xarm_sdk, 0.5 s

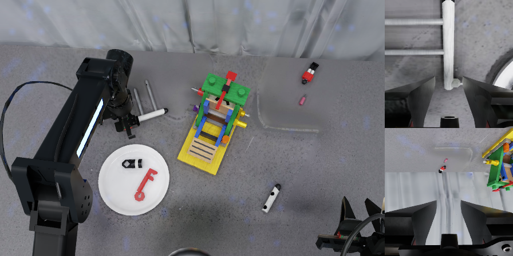R 249 -279 277, 80 -9 -59, 11 99 -1, 37. L 504 172 30, -4 0 -100, -95 -30 4, 41. Camera 235 0 768, 31 -1 -95, -2 -100 0
right.set_servo_cartesian([249.3, -279.3, 276.7, -178.8, 53.5, 174.7])
right.set_gripper_position(378)
left.set_servo_cartesian([504.2, 171.7, 30.2, 177.8, 0.8, -72.3])
left.set_gripper_position(418)

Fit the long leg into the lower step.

right.set_servo_cartesian([249.3, -279.3, 276.8, -178.8, 53.5, 174.7])
right.set_gripper_position(385)
left.set_servo_cartesian([505.2, 171.3, 17.2, 177.9, 0.8, -72.3])
left.set_gripper_position(422)
